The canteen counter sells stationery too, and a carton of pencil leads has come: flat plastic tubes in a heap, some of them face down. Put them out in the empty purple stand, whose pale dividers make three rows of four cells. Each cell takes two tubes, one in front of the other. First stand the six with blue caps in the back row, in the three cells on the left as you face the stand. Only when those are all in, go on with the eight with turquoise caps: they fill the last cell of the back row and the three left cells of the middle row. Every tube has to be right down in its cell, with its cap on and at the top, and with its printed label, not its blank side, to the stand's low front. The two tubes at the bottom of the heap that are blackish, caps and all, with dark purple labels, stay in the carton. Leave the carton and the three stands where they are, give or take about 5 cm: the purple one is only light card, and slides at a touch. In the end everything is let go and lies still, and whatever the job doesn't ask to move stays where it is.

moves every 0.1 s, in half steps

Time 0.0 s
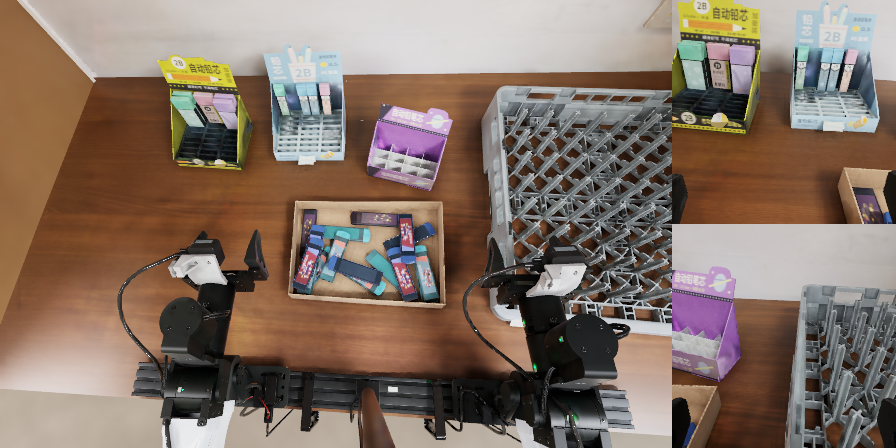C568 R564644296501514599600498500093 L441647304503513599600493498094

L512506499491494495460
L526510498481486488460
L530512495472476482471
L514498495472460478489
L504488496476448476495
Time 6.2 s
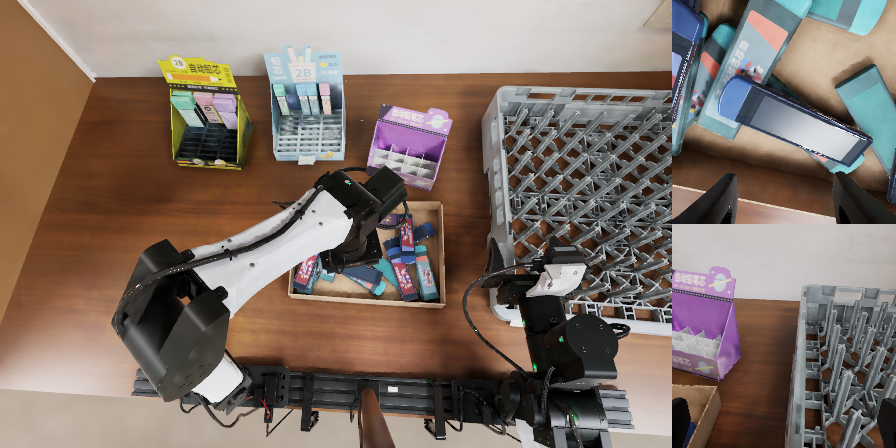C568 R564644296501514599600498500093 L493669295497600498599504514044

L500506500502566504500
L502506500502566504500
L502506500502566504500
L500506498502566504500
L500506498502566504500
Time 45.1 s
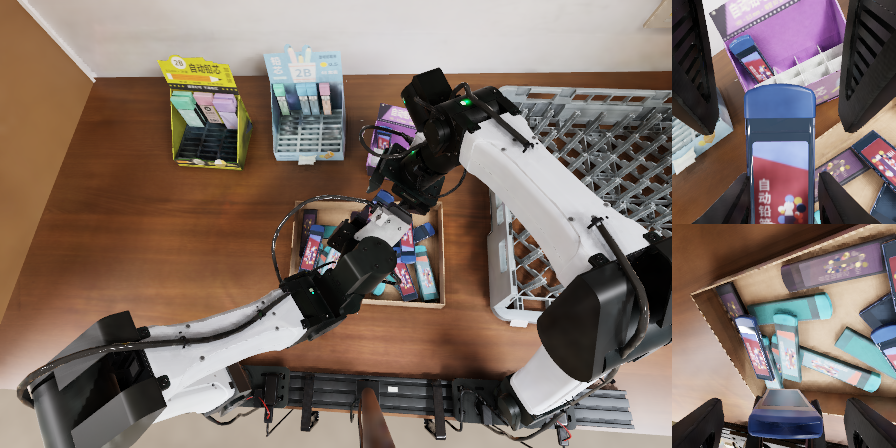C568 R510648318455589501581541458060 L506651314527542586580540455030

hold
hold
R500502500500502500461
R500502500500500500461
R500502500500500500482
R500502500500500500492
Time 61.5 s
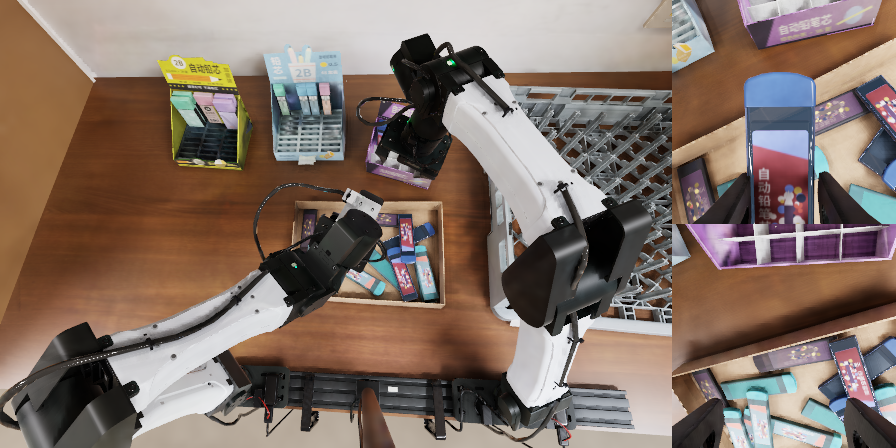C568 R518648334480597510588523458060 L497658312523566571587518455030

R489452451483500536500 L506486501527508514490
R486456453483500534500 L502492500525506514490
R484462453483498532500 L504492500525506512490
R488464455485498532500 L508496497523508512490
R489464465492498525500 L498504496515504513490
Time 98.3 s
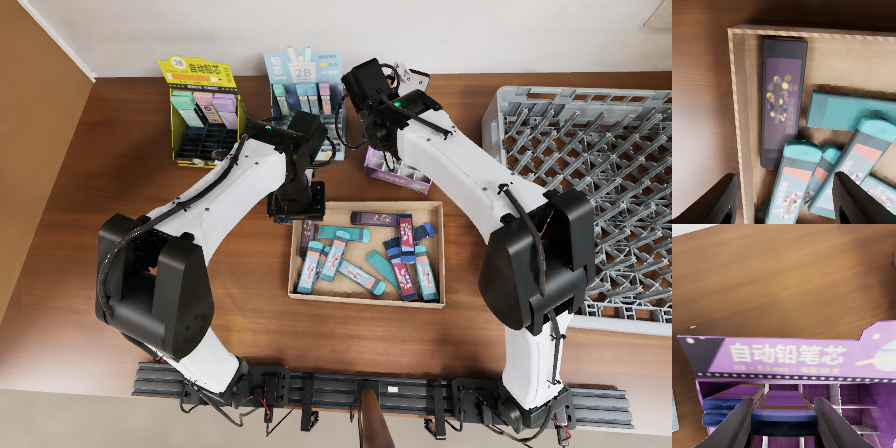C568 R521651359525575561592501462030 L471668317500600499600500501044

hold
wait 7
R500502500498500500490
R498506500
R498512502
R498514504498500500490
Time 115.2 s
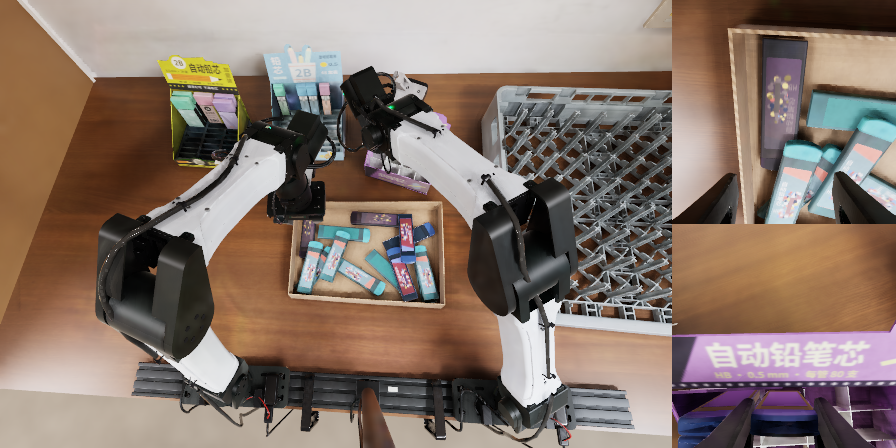C568 R521658361527577558590500457032 L471668317500600499600500501044

R500502500500498498515
R502502498500498498510
R502502498
R502504496
R504504496
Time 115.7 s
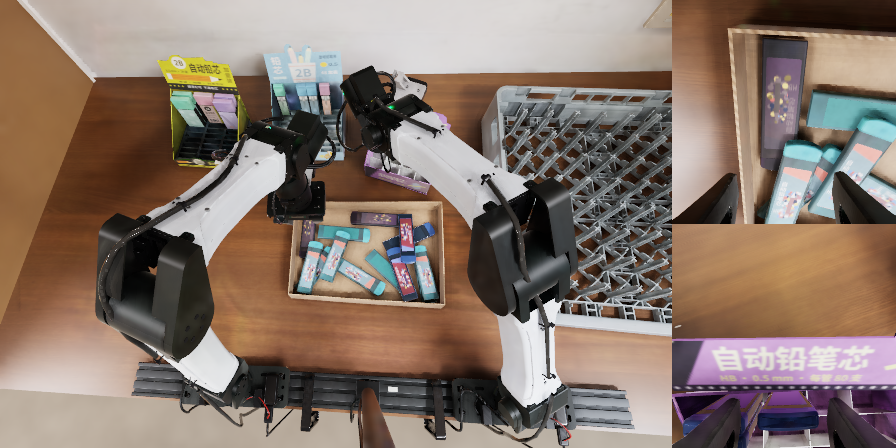C568 R521658361527577558591500458044 L471668317500600499600500501044

R504504496
R504504496
R499488488
R494470480500500500500
R489454467502502502500 L510500499
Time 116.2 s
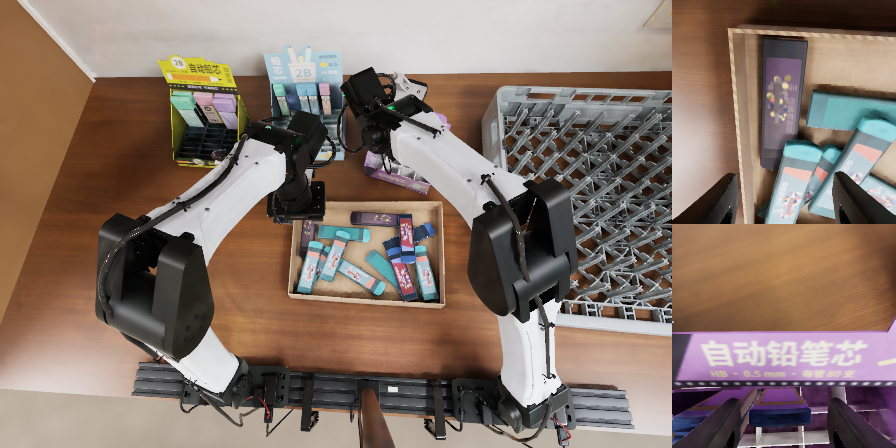C568 R522659360529578556591497458044 L471668317500600499600500501044

R488438457506504503500 L520500500
R503424449511502505517 L534500501
R527416443511500505517 L546500502
R560426454511502505508 L552498501
R576442471509502505500 L552498501
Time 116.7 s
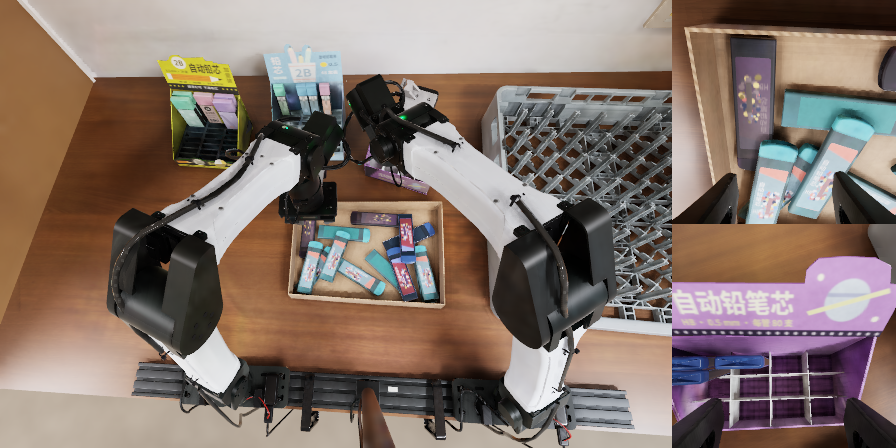C568 R526652351528577557591498458060 L477668317500600499600500500044

R583460480506502503500 L550498501
R585470482 L556500501
R578472479 L560500501
R574468479502494504500 L564500500
R575464481502494504500 L564500500
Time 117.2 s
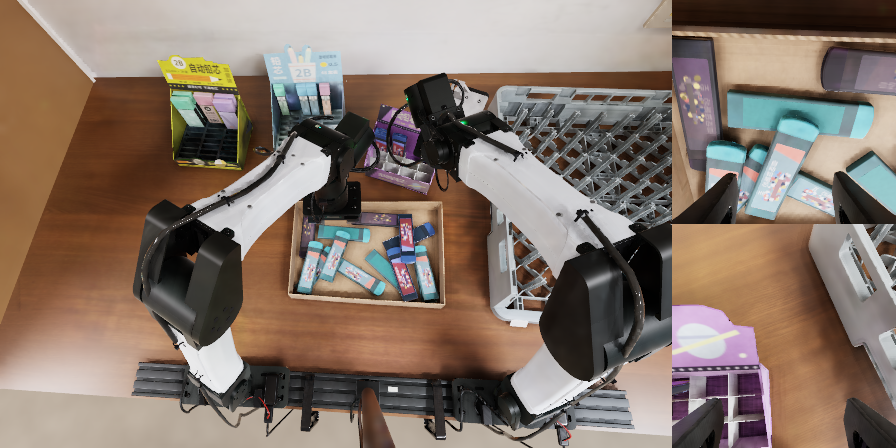C568 R546651348530578555589497455060 L488668317500600499600500499044

R575464481504494504500 L564500500
R573464481504492504500 L564500500
R572466479504492504500 L566500498
R573466481504492504500 L566500498
R571468482504492504500 L566500498
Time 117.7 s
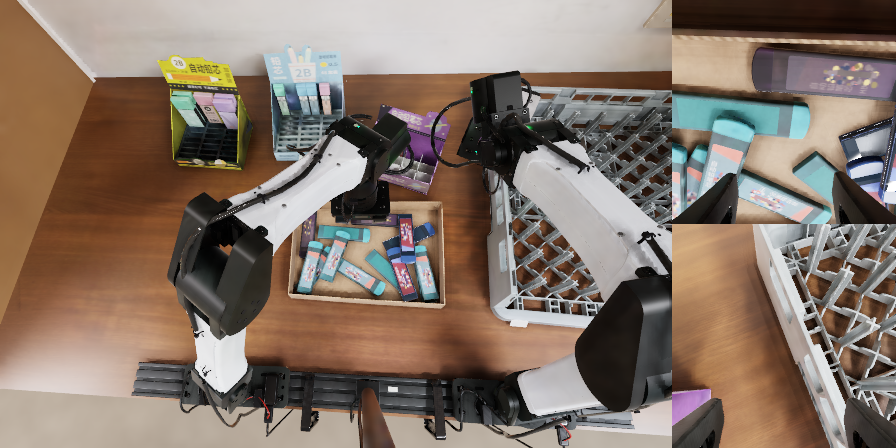C568 R564649344530578555589498454060 L500668317499600499600500499044

R569468482504492502500 L574502497
R563470482504490502500 L578502497
R541472486504490504500 L562502496
R513474491506490503500 L554502497
R494474497506492503500 L548502500
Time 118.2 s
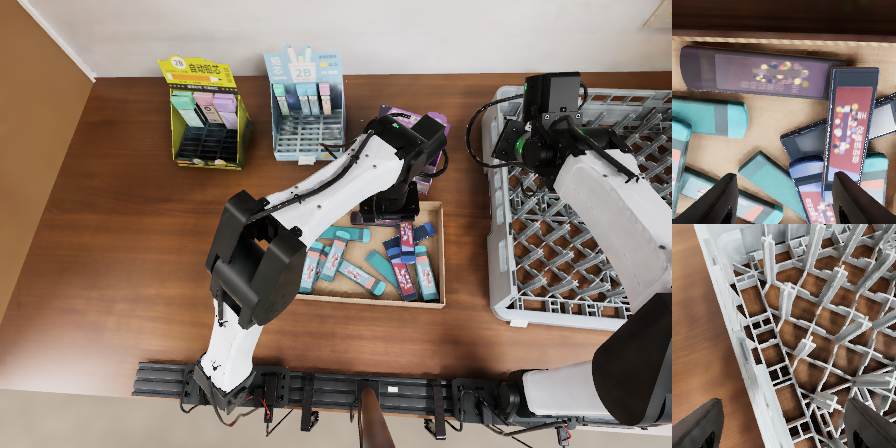C568 R576648342529579555590498456060 L512668316500600499600500500044

R488476497506494503500 L548502500
R490474497506496503500 L544504494
R492474497506496503500 L532504495
R492474497506496503500 L528504497
R492478497506496501500 L524502496
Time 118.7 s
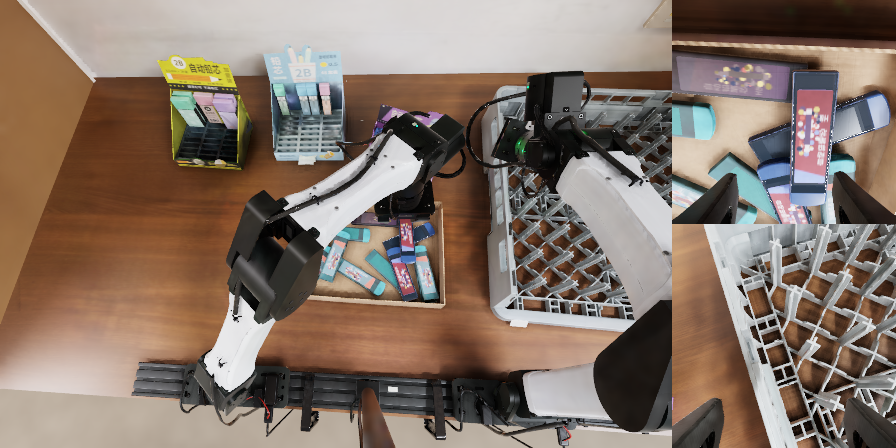C568 R575646342527578557590500457060 L518668317500600500600500501044

R494486499 L528504495
L528504493
L528504495
L526504494
L520504496
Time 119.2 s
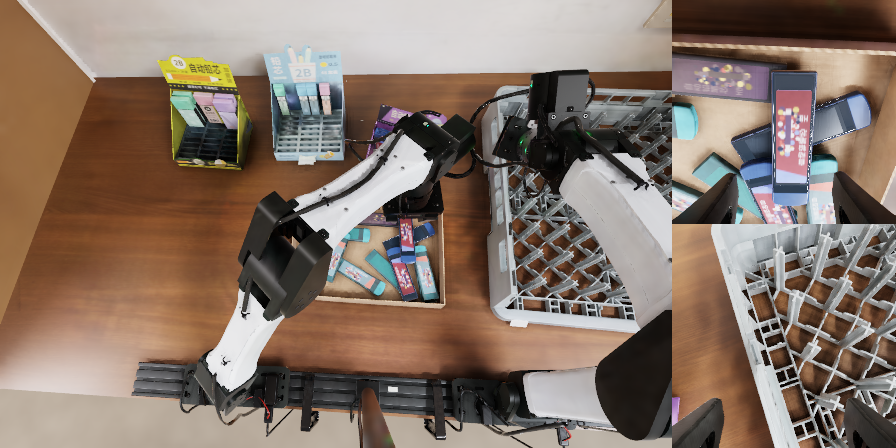C568 R575644342527577558591501458060 L521668317500600500600500501044

R502504498 L514504495
L510506495
L510506495
L510506495
L510506495
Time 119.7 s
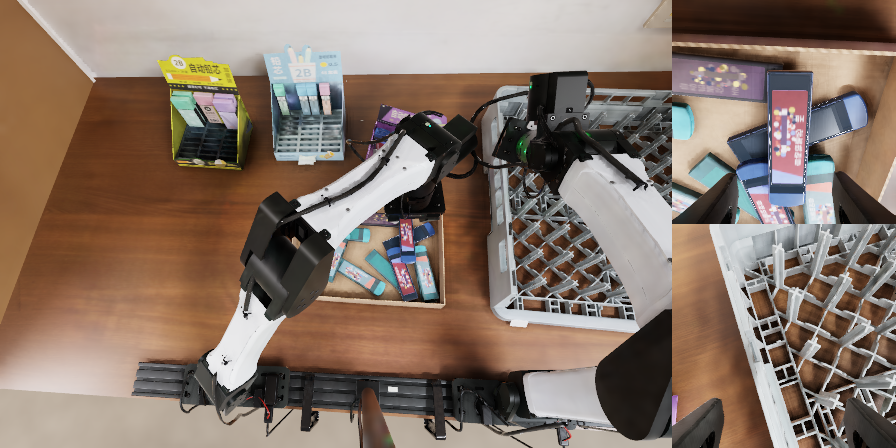C568 R575645342527577558591500458060 L522669316500600500600500501044

L508504495
L506502495
hold
hold
hold
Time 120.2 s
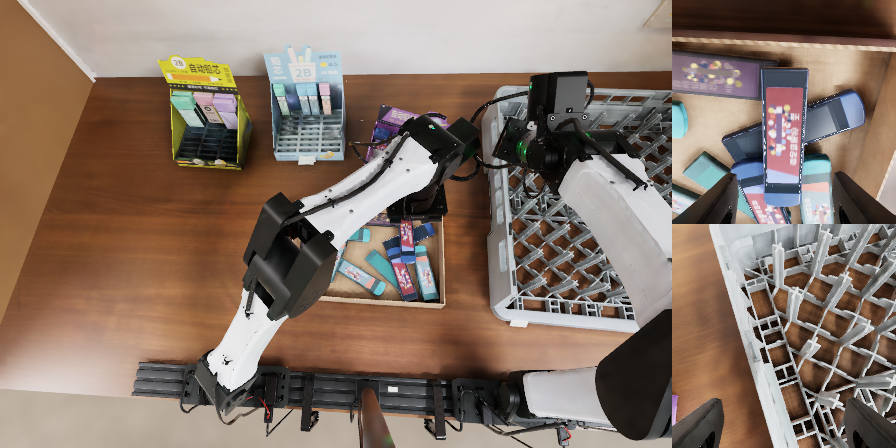C568 R575645342527577557591500458060 L523669316500600500600500501044

hold
L500512500502502500500
L498522500504504500500
L496524496
L491526491
L493520495
L493520495502506500500
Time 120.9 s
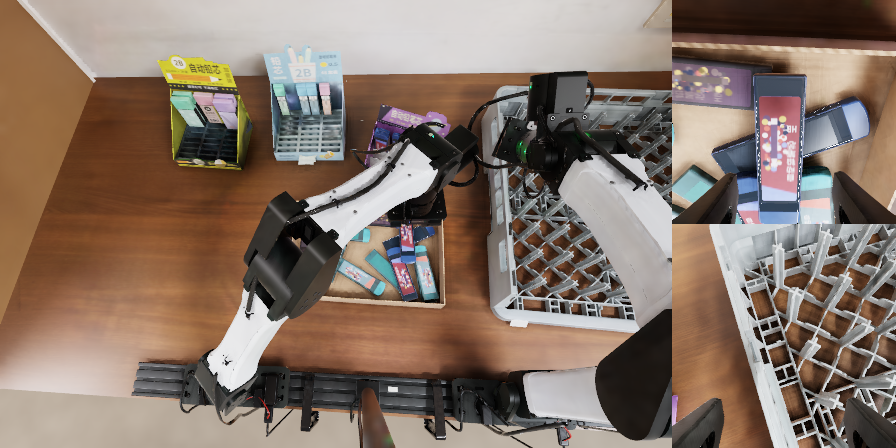C568 R575645342527577558591500458060 L523674316500600500600500501044

L491518495502506500500
L491516493502506500500
L493512495504506500500
L493504495504506500500
L494496497504506500500
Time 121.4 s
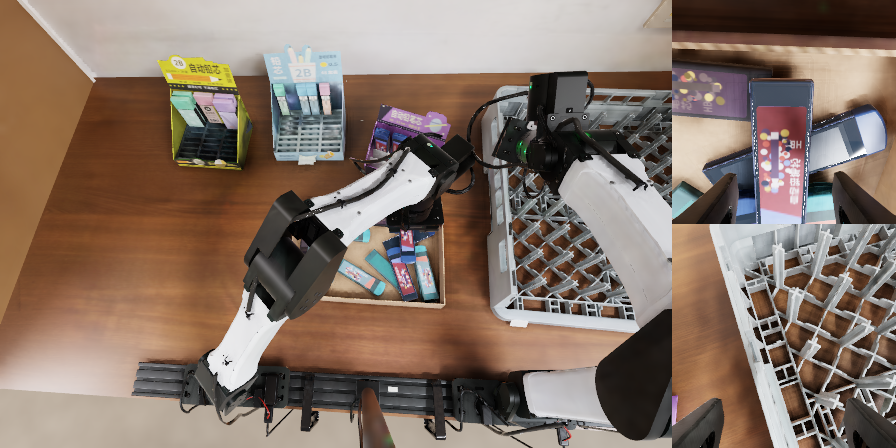C568 R575645342527577558591500458060 L523678315500600500600500500044

L494490499504506500500
L494490501504506498500
L494490501504506498500
L494488501504504500500
L494484501
L498482502
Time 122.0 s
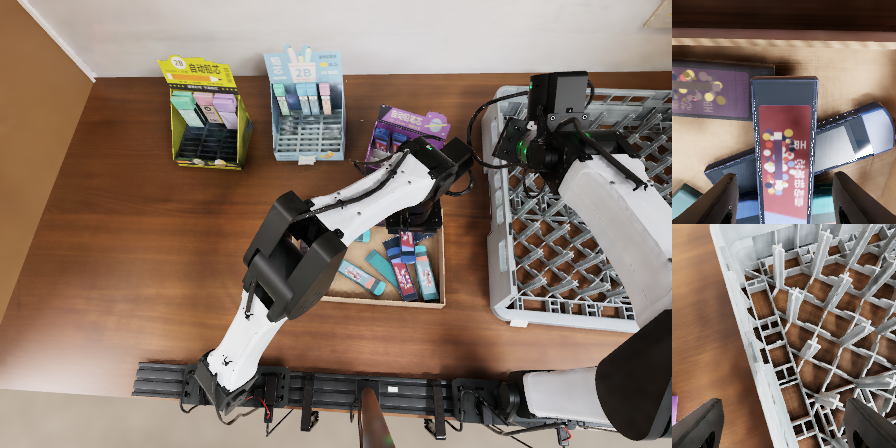C568 R575645342527577558591500458060 L523679314500600500600500499044

L498484502
L498492502
L498500502
hold
hold
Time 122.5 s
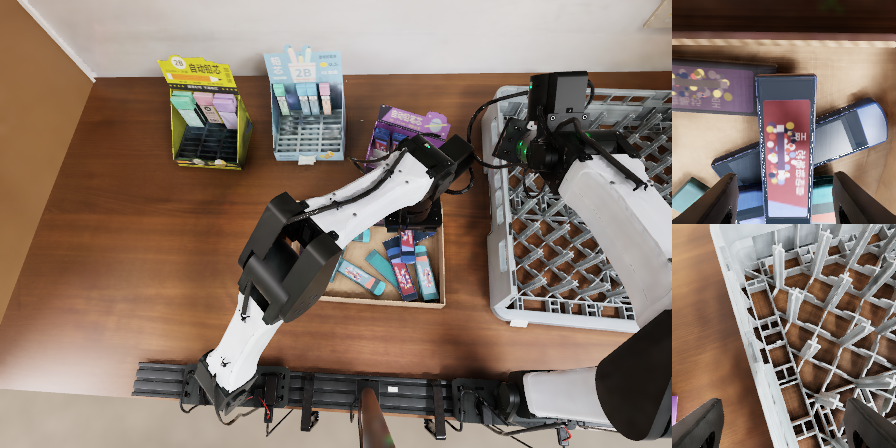C568 R575645342527577558591500458060 L522677315500600502600500498044

hold
L500508502498500498500
L500514504496498498500
L498518504494496499500
L498518502494496499500
L500524502492498499500
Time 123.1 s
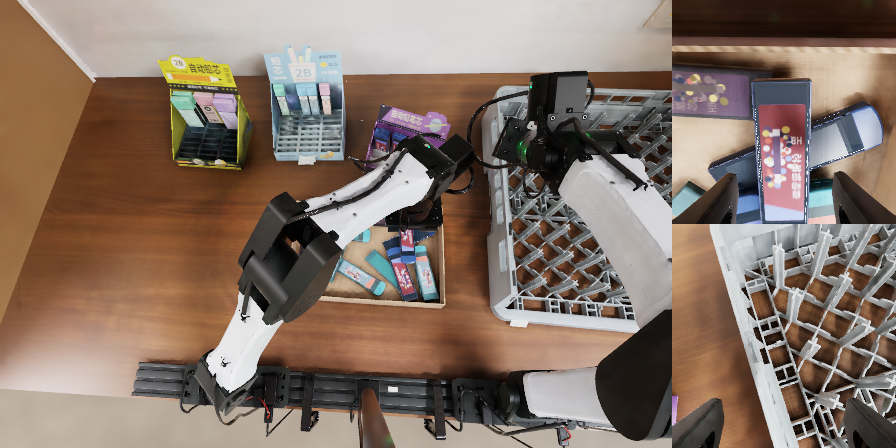C568 R575645342527577558591500458060 L523677315501600502600499498044

L498530500492498499500
L498532500492498501500
L494538499490498503500
L494542499490498505500
L492542499491498507500
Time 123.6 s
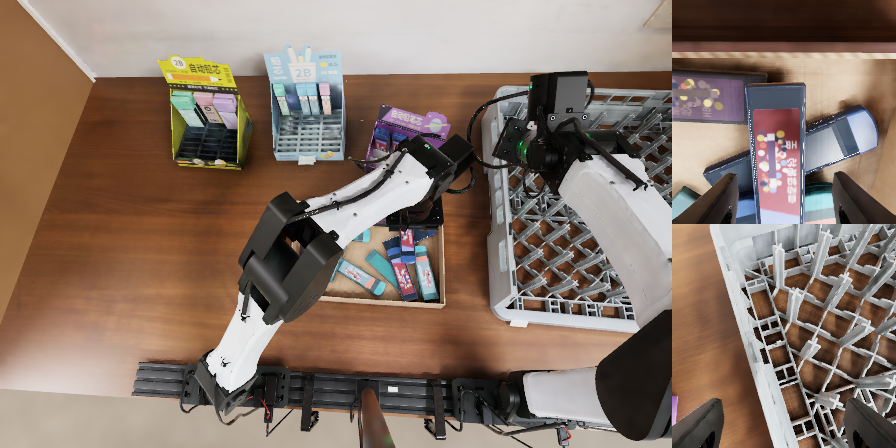C568 R575645342527577558591500458060 L524678316502600503600498498044

L494538499492498505500
L496530498492498503500
L496526498492498503500
L494528497492498503500
L494526497492498503500
L494528497492498503500
L496526496492498503500
L494526497492498503500
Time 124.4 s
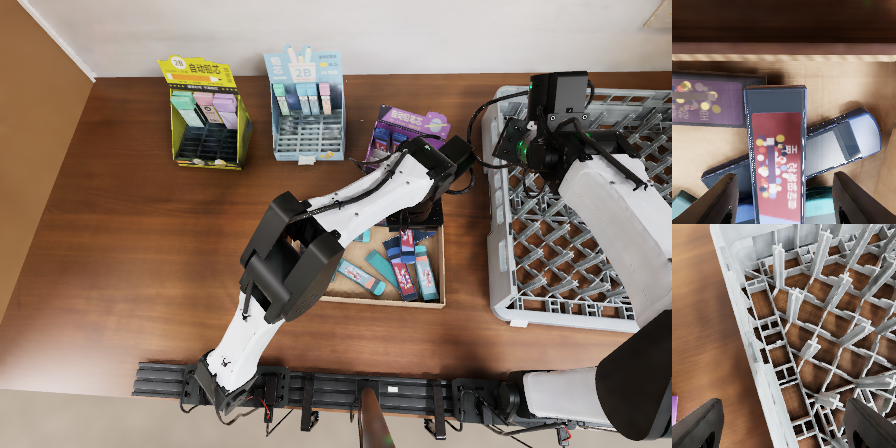C568 R575645342527577558591500458060 L524679316501600503600499498044

L494526497492498503500
L494522499494498503500
L496514500
L500506500
hold
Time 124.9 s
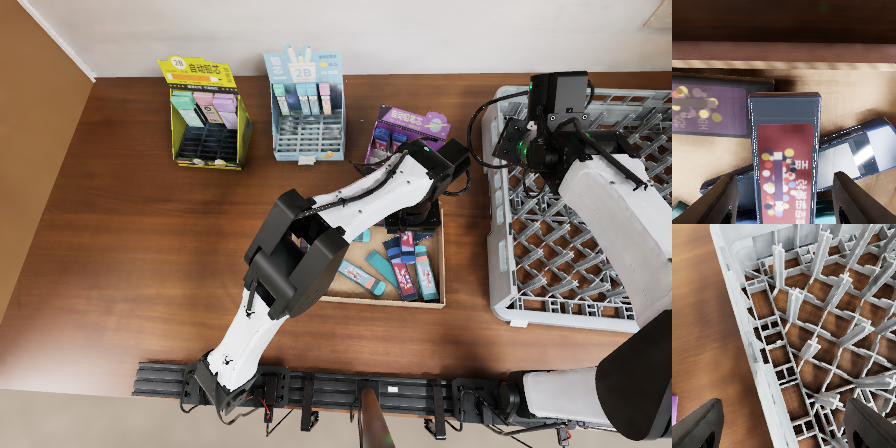C568 R575645342527577558591500458060 L523682316500600500600500498044

hold
hold
R490490503501498506500 L500498500500500500479
R481482508501494510500 L500498500500500500479
R468478507502492518500 L500498500500500500490
R463468513504492522500
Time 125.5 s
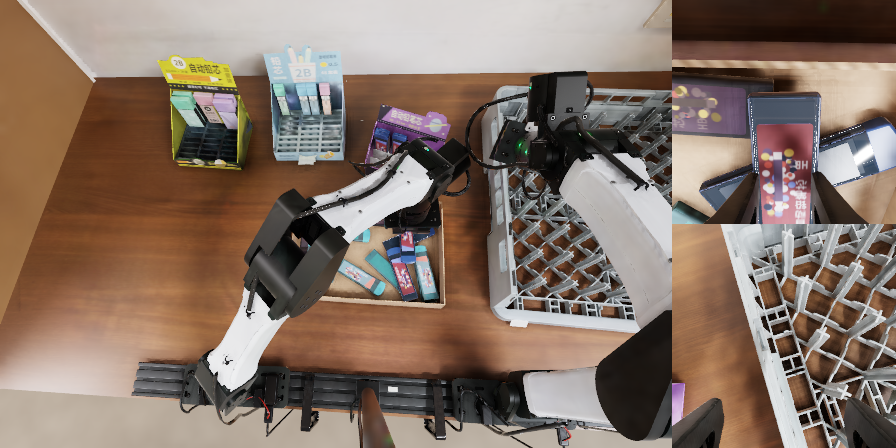C568 R572645341521580556592503461060 L523682316500600500600500498024

R455462516504488526500 L502480504
R449460517505486530500 L503462506502500498500
R443460517505484532500 L497440512
R441460517503484532500 L490424519506500495500
R439458518503484534500 L482428518511490491500
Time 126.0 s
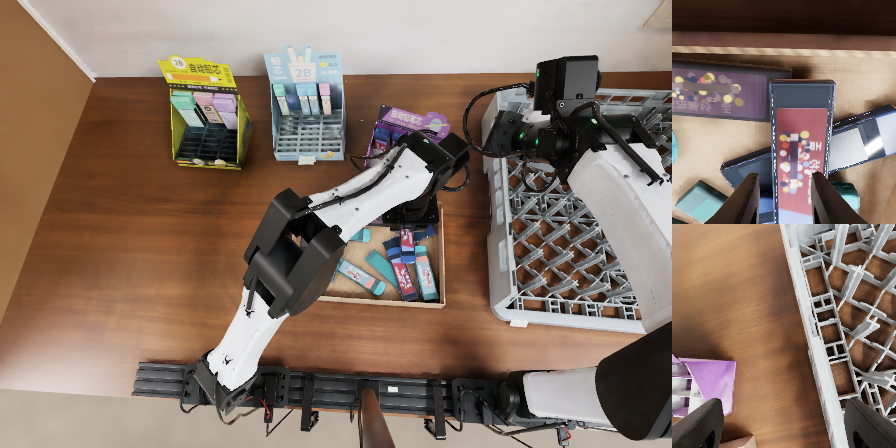C568 R564640342504582557593518469060 L520678316498600497600502499024

R437460518503484534500 L482436518519482486500
R435466518501484534500 L479436512526474480500
R435472516499484534500 L481436510532468475500
R433476518497484534500 L477438510532464475500
R431484518495482535500 L471440513532462477500
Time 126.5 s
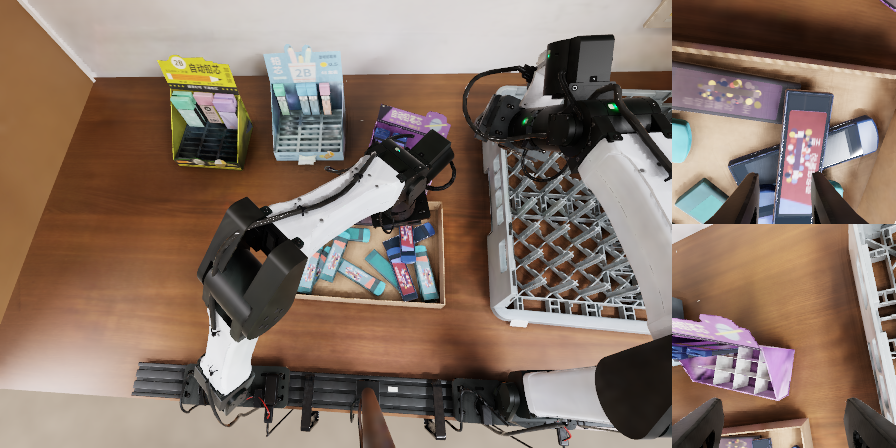C568 R555633343483579558591536478060 L518672317512598513598487513024

R431490518493482535500 L467446515532460477500
R431494516493480535500 L465450517534460477500
R431496514493480535500 L461452518534458477500
R431496514493480535500 L457454518532458477500
R429498514493480535500 L453456518532456477500
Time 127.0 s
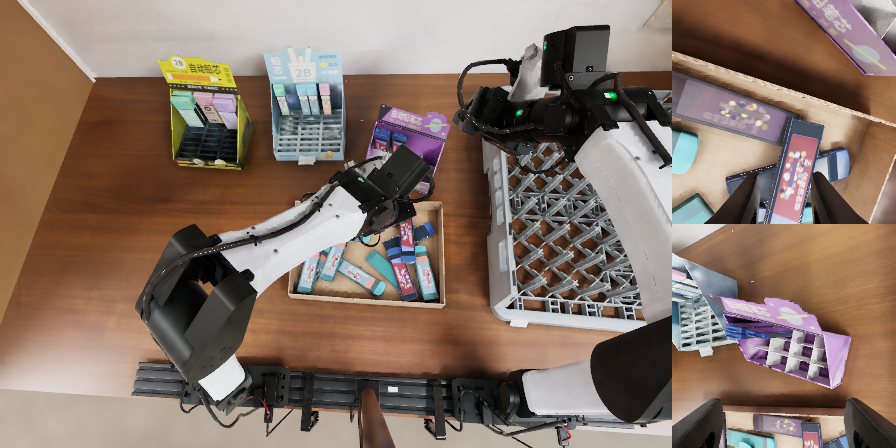C568 R545631344462575554584552486060 L513668320522590536590466529024

R429498516495480535500 L452456520532456477500
R429500516495480535500 L451456518532456477500
R431502514493480535500 L451456518532456477500
R431508514493480535500 L449458519532456477500
R431510514493480535500 L450460521532456475500
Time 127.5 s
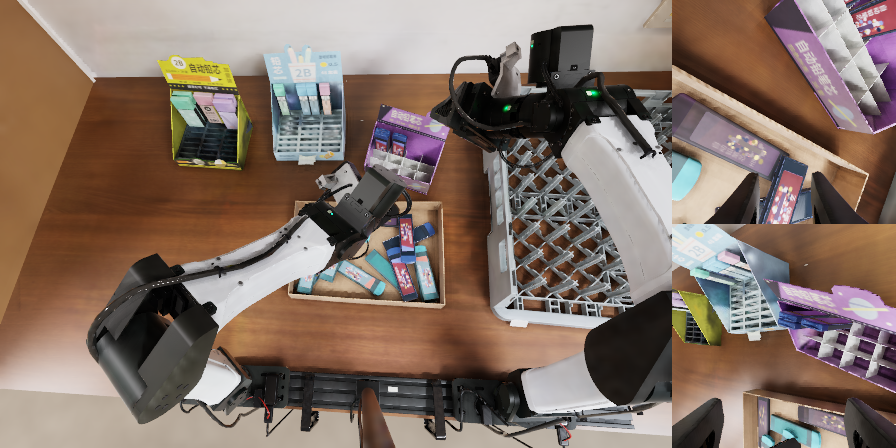C568 R535630346443565550574567495060 L506664323525577558574446540024

R432518508491480535500 L447460519532456475500
R432528504487480535500 L447460519532456475500
R434540500483480534500 L447460517532454475500
R433548496481478534500 L447460517532454475500
R433552496481478534500 L447462515532454475500
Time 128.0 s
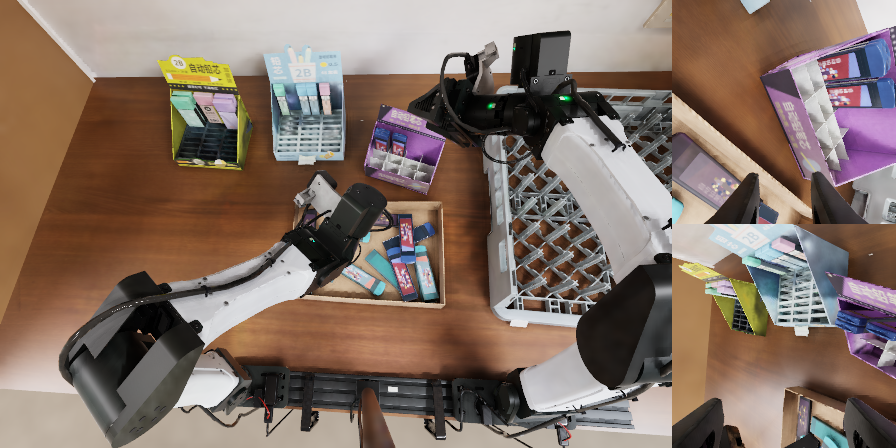C568 R524630348427552545559580505060 L499661327520560577553427543024

R433552494481478534500 L447462515534456475500
R435554494479478532500 L447460513534456475500
R435554492479478532500 L447462511532456477500
R437554492479478532500 L447462511532456475500
R437556490477478532500 L449466509532458475500
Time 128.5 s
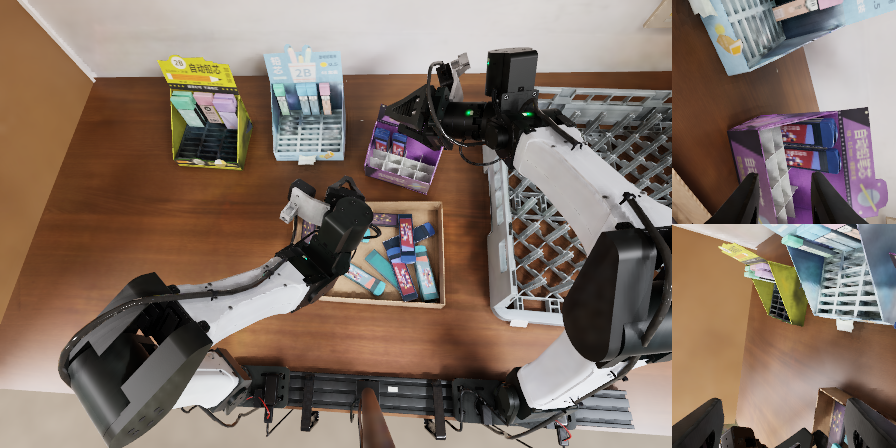C568 R514634350414536536542590512060 L491655331507538592528411535024

R439558490475478532500 L450476505530458477500
R439558488475476530500 L450486505526458480500
R442558485472478529500 L450488503526458480500
R444556481472478527500 L450484503526458478500
R444556477472484519500 L450486501526458478500
